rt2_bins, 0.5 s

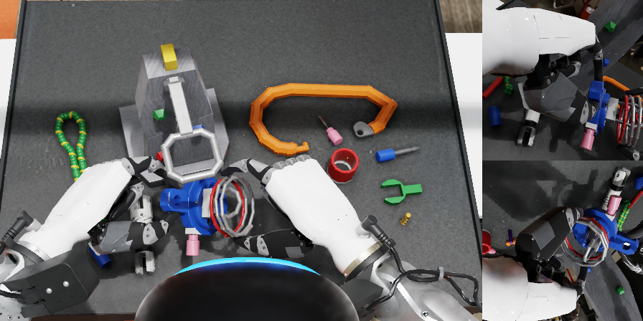R 288 -2 117, 18 80 -57, 83 18 53, 71, tips 6 56 185, -4 144 181, -14 82 116, -32 84 115, -51 89 116. L 286 68 131, 12 -91 -41, -97 -2 -25, 26, tips -3 -79 182, -12 -122 179, -21 -81 116, -38 -83 114, -56 -87 113. Camera 2 17 861, 42 -3 -91, -1 -100 3

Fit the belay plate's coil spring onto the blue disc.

0 129 134 123 128 128 128 187 128 128 128 128 128 128 128 128 128 128 128 128 128 128 128 128 128 128 128 128 128 255 128 128 128 128 128 128 128 128 128 128 128 128 128 128 128
